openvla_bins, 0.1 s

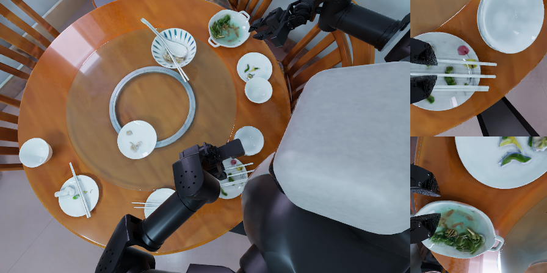R 218 -476 886, -53 -12 84, -71 -47 -52, 27. L 73 141 760, 41 34 85, 24 86 -46, 15. Camera 855, 0 -18 -98

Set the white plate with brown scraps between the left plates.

137 130 117 128 127 128 77 110 125 129 145 113 124 62
